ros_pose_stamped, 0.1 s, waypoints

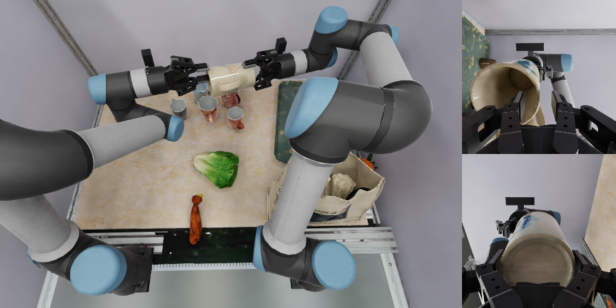R 545 -95 343, -27 96 0, 0 0 -100, 77. L 510 31 390, 27 -96 -8, 2 -8 100, 34. Camera -7 -45 909, 44 0 -90, -2 -100 -1
right_pose: {position: {x: 0.5446, y: -0.0955, z: 0.3427}, orientation: {x: -0.701, y: -0.095, z: 0.098, w: 0.700}}
right_gripper: {position: 0.0775}
left_pose: {position: {x: 0.5103, y: 0.0312, z: 0.3905}, orientation: {x: 0.729, y: 0.098, z: 0.091, w: 0.671}}
left_gripper: {position: 0.0341}

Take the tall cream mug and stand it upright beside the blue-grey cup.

right_pose: {position: {x: 0.5451, y: -0.0955, z: 0.3429}, orientation: {x: -0.698, y: -0.095, z: 0.097, w: 0.703}}
right_gripper: {position: 0.0379}
left_pose: {position: {x: 0.5181, y: 0.0043, z: 0.3875}, orientation: {x: 0.727, y: 0.097, z: 0.092, w: 0.673}}
left_gripper: {position: 0.0348}
